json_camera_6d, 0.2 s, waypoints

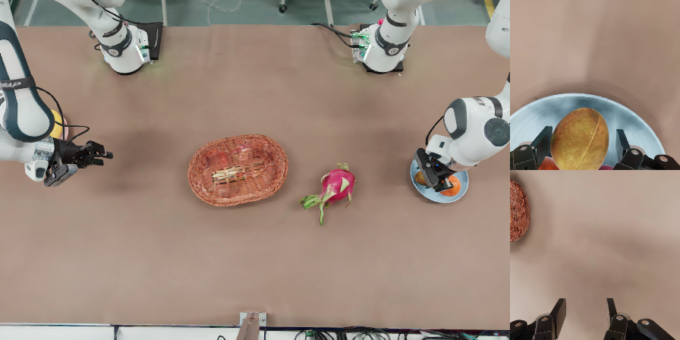R -499 -38 1008, 49 10 86, -80 44 41, 45. L 598 24 1072, 2 34 94, -26 -91 34, 67. Camera 1050, -2 -34 -94
{"right": {"position": [-0.499, -0.038, 1.008], "rotation": [0.334, 0.894, -0.299, -0.803, 0.436, 0.406], "gripper": 0.045}, "left": {"position": [0.598, 0.024, 1.072], "rotation": [-0.965, 0.252, -0.074, -0.262, -0.905, 0.335], "gripper": 0.067}}

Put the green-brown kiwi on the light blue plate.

{"right": {"position": [-0.412, -0.001, 1.003], "rotation": [0.329, 0.890, -0.315, -0.717, 0.452, 0.530], "gripper": 0.045}, "left": {"position": [0.598, 0.016, 1.050], "rotation": [-0.965, 0.249, -0.080, -0.261, -0.905, 0.336], "gripper": 0.068}}
